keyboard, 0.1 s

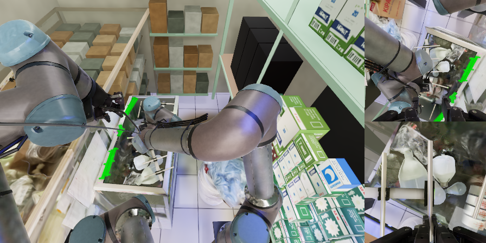R -130 848 583, 0 100 0, -39 0 92, 6. L -209 411 385, 13 92 38, -94 24 -26, 36. Camera 894, 1 75 66, 100 -1 0

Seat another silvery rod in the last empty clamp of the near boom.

R> a1 x6 L> x1
